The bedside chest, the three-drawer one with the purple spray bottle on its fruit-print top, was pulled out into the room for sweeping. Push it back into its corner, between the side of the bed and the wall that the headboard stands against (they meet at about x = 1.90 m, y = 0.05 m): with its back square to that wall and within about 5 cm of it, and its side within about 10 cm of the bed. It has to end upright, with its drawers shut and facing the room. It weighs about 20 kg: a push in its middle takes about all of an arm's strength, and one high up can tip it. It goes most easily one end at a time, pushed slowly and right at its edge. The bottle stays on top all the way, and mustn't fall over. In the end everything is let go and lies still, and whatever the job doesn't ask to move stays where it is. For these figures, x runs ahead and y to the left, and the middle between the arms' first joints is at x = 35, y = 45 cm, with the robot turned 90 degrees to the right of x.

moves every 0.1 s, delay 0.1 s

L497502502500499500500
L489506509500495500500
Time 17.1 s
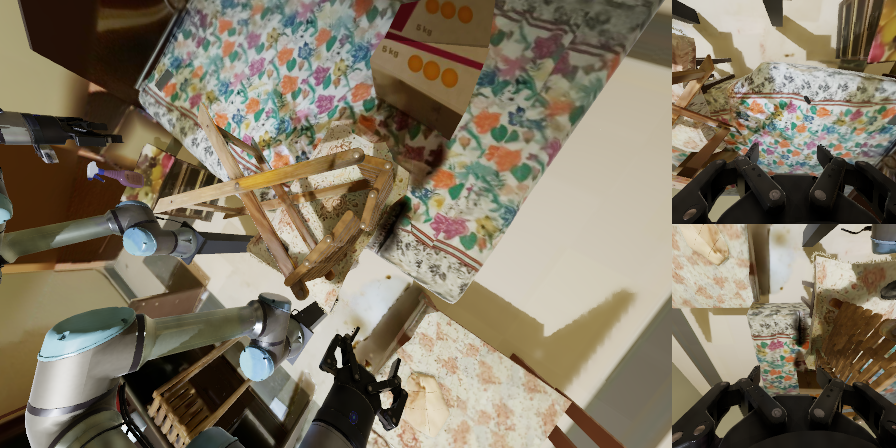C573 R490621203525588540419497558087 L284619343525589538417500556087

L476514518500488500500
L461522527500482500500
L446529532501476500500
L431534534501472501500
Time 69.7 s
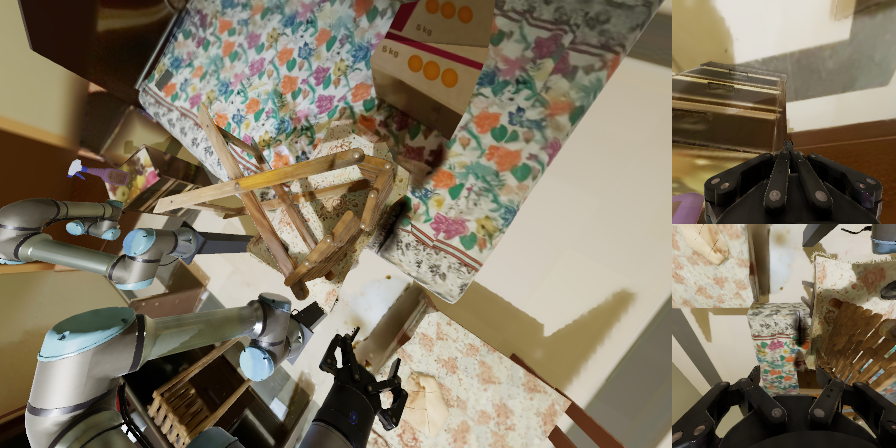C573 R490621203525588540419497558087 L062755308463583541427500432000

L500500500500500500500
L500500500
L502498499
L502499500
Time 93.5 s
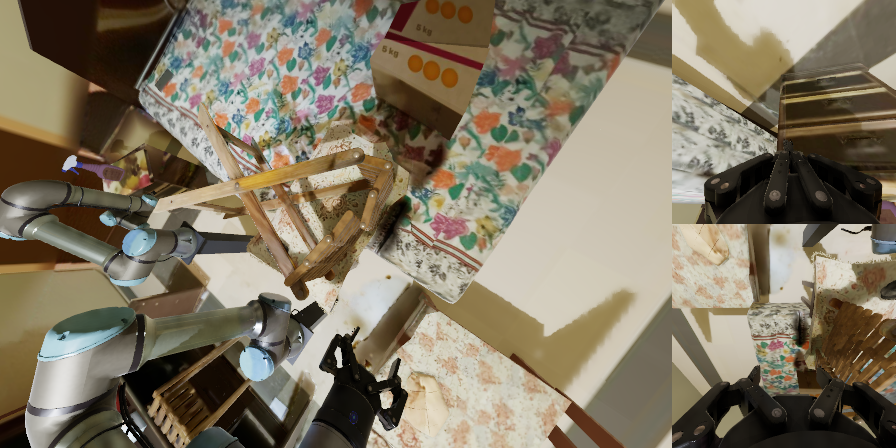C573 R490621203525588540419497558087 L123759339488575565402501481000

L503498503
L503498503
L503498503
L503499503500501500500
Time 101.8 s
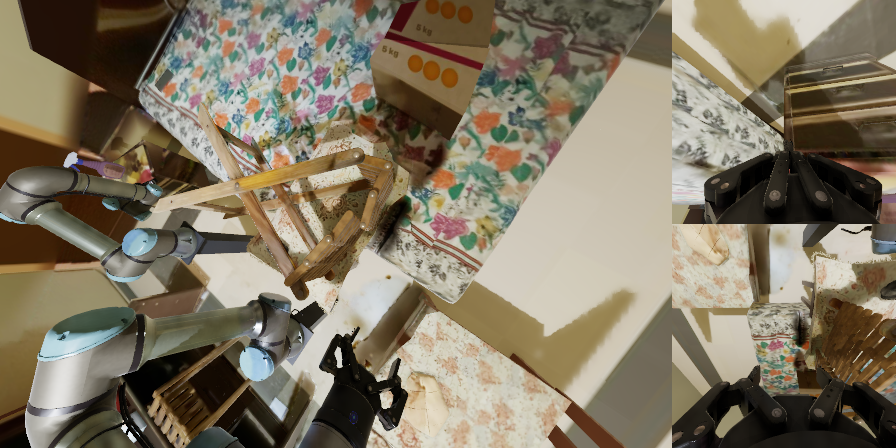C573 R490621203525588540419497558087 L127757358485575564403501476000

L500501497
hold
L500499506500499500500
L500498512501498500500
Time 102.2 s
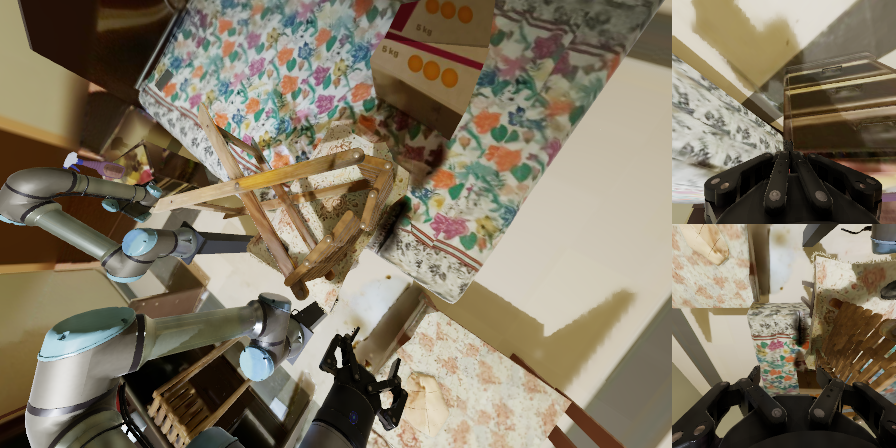C573 R490621203525588540419497558087 L127757357485575564403500477000

L501498514
L500497513501498501500
L499495515501498501500
L500500500500500500500
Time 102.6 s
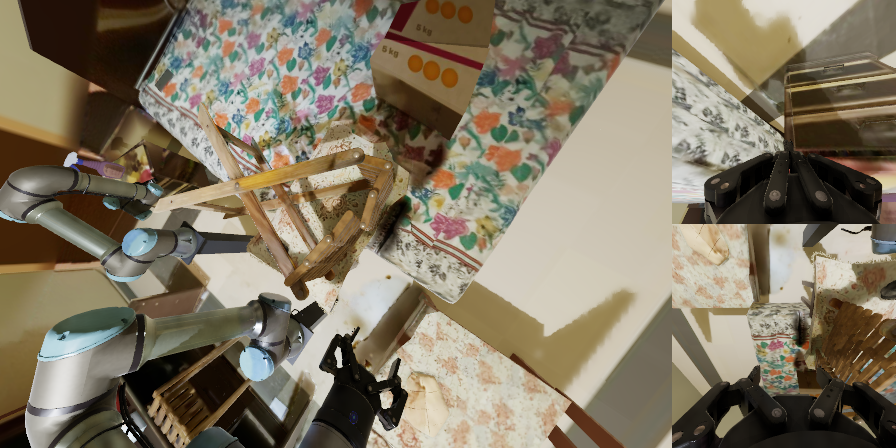C573 R490621203525588540419497558087 L127757360484575564403501474000

L500500500
L500500490
L500500494
L500500497
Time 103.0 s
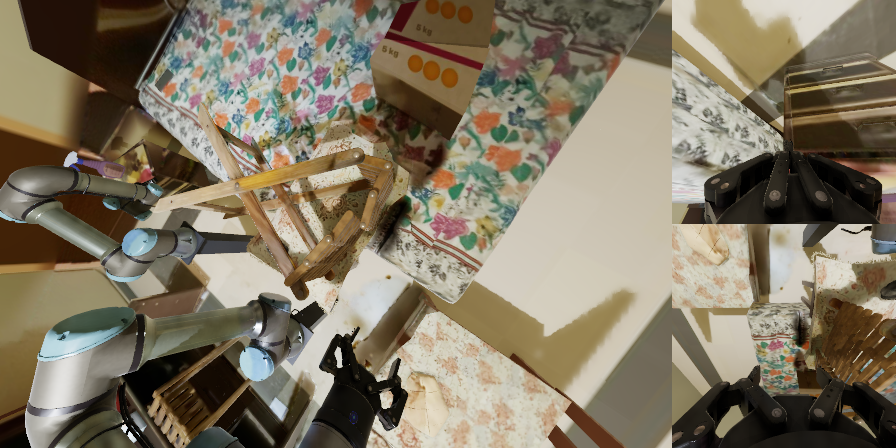C573 R490621203525588540419497558087 L127757359484575564403501474000

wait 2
L500499506
L499498512501500501500
L499497513
L499496513501499501500
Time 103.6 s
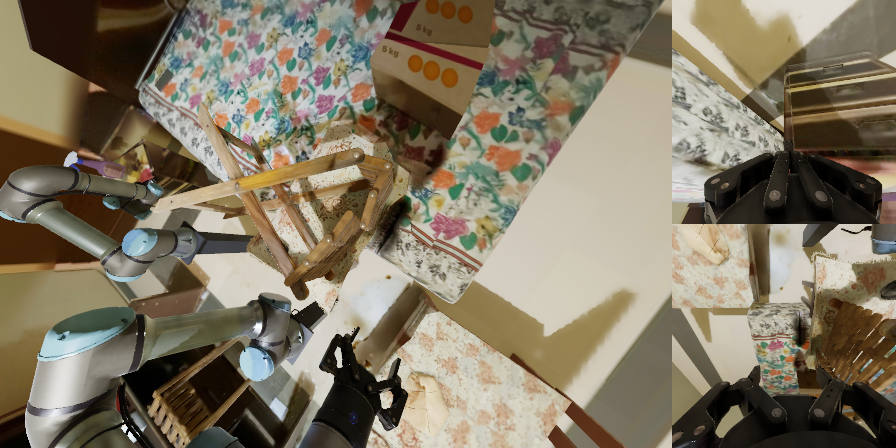C573 R490621203525588540419497558087 L127757361483575564403501474000

L498494515501498500500
L497493517
L500500500500500500500
L500500500
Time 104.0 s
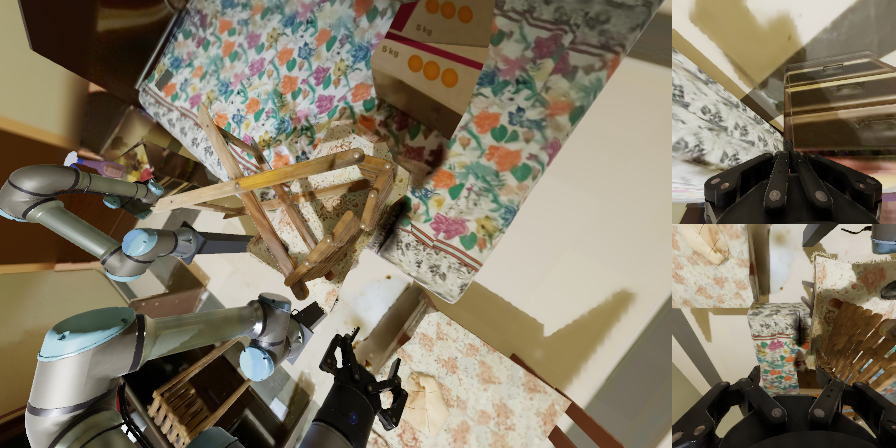C573 R490621203525588540419497558087 L127757361483575564404501474000

L499500499
hold
L500500497
hold
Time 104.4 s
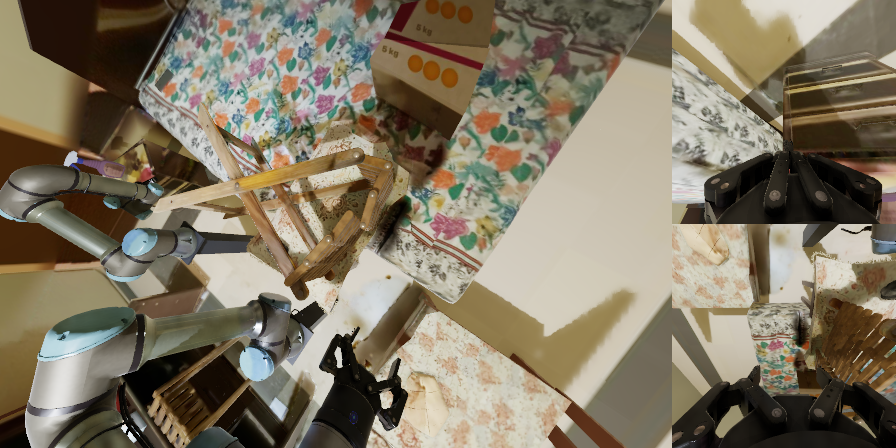C573 R490621203525588540419497558087 L127757361483575564403500474000

L500499505501499500500
L501497511
L501497514501498501500
L500497514500498501500
L498494517501497501500
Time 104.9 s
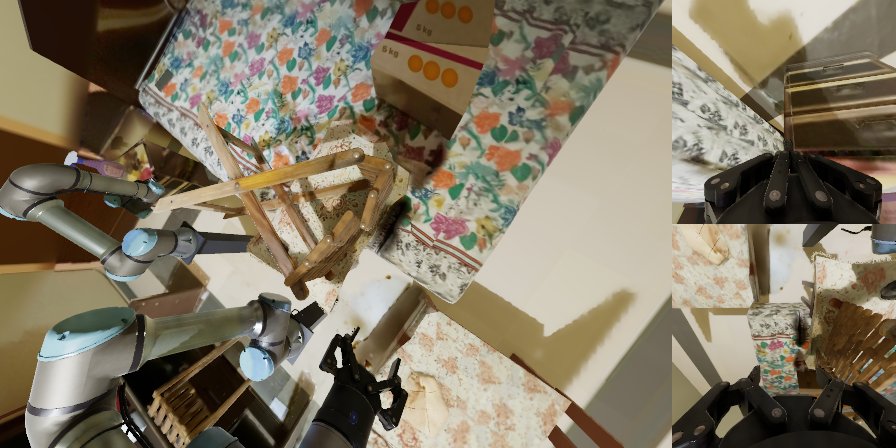C573 R490621203525588540419497558087 L127757362482575564404501472000

L500500500500500500500
L500500500500500500500
L500500494
L501500498
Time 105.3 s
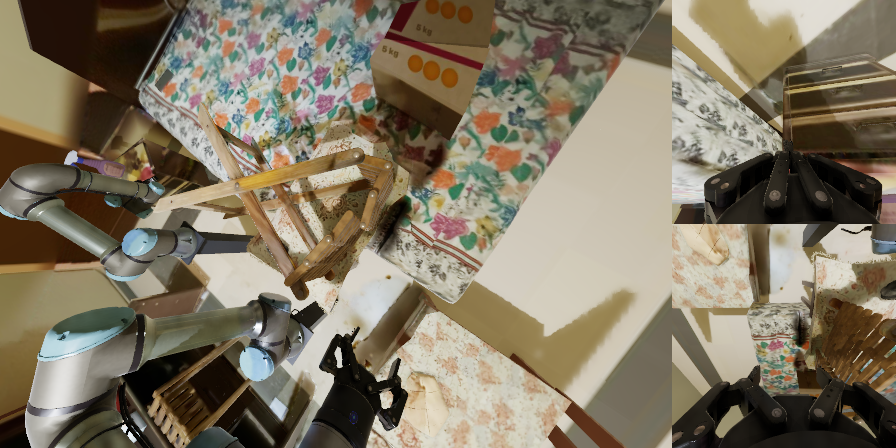C573 R490621203525588540419497558087 L127757363481575563404501471000

L501501497
hold
L501500505
L502498511
L502497514501500500500
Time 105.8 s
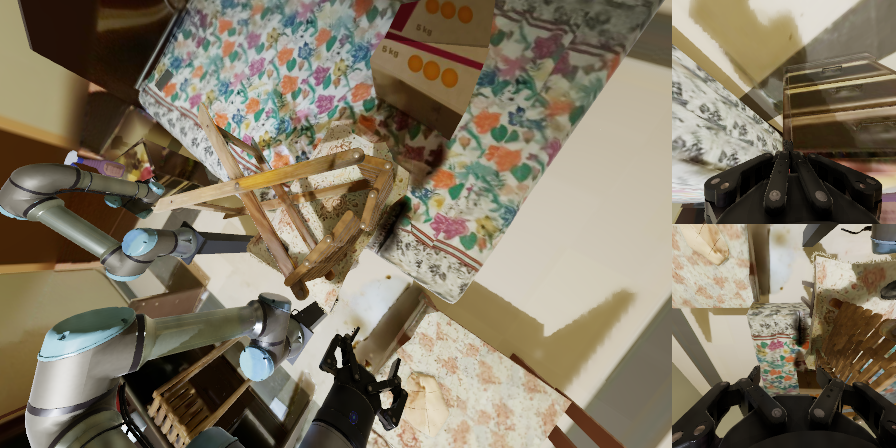C573 R490621203525588540419497558087 L127757363481575564404501471000

L500495515501499501500
L497493515501498501500
L497492518501497501500
L496492517502497501500
